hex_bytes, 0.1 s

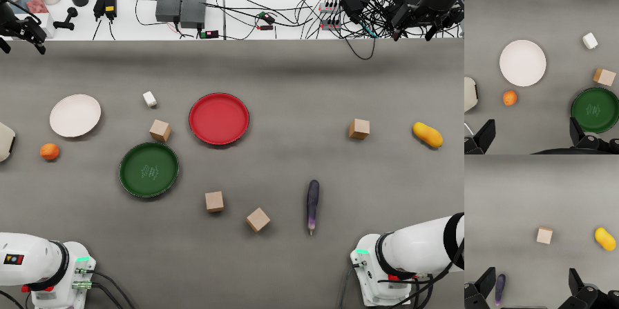R 516 602 617, 1 100 -7, 100 -1 1, 89. L -539 609 557, -2 100 -2, 100 2 -1, 89. Camera 1053, 2 92 39, 100 -2 0

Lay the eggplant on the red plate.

7D27C683080080080030E7EC84A822800800800000
